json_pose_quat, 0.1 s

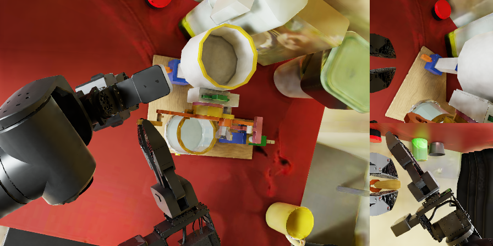R 427 155 197, 74 67 10, -9 -5 100, 20. L 494 175 91, 38 -44 -82, -76 -65 0, 15. Camera 366 336 868, 12 -35 -93, 28 -89 37
{"right": {"position": [0.427, 0.155, 0.197], "rotation": [0.308, 0.267, 0.616, 0.674], "gripper": 0.020}, "left": {"position": [0.494, 0.175, 0.091], "rotation": [0.127, 0.866, -0.397, 0.275], "gripper": 0.015}}

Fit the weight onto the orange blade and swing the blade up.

{"right": {"position": [0.427, 0.153, 0.198], "rotation": [0.311, 0.271, 0.615, 0.672], "gripper": 0.000}}
